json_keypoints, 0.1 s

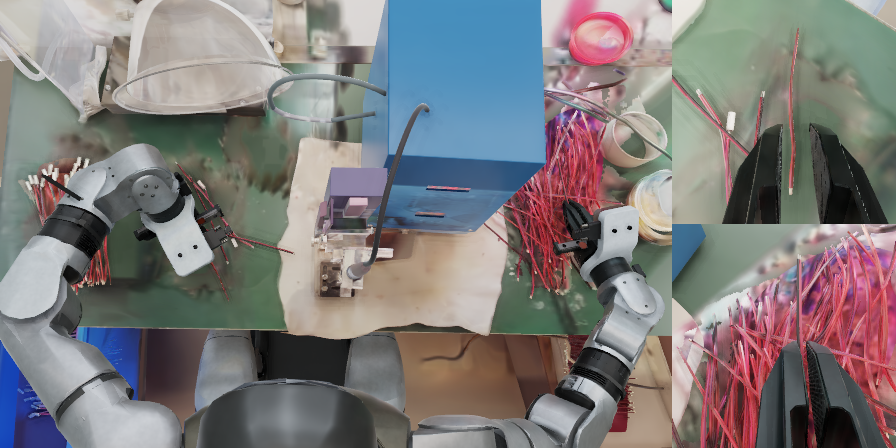R 272 -380 50, 83 18 -52, 20 -98 -2, 3. L 206 137 42, -44 -24 -86, -50 87 2, 13. Camera 148 -2 855, 12 -6 -99, -1 -100 6
{"right": {"points": [171.6, -402.2, 112.3, 269.4, -369.1, 50.2, 274.0, -391.6, 49.7]}, "left": {"points": [259.6, 165.9, 146.1, 198.0, 151.6, 42.7, 214.7, 122.6, 42.2]}}

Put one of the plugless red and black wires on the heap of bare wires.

{"right": {"points": [173.4, -405.5, 115.0, 273.1, -376.4, 54.0, 276.7, -396.0, 53.8]}, "left": {"points": [260.3, 166.8, 147.4, 199.6, 151.9, 43.5, 216.7, 122.5, 43.3]}}
